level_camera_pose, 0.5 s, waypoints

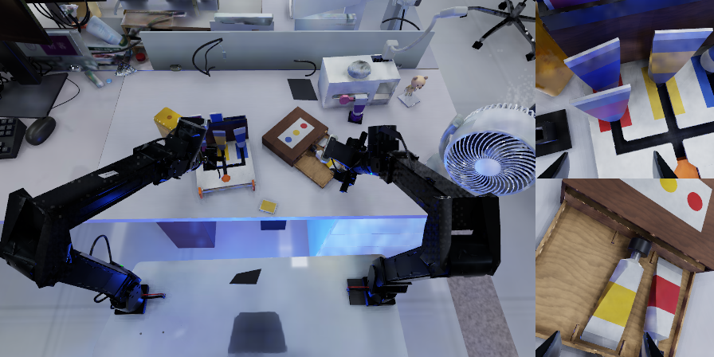R 204 759 471, -40 77 50, 38 -36 85, 49. L -182 725 465, 3 80 61, 100 1 -6, 49. Camera 832, 1 88 48, 100 -1 0
R551690368460577550538464585049 L454681366503580561600501494049

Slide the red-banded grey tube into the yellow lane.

R561693365450572548568499573050 L454683377486569571598499520050
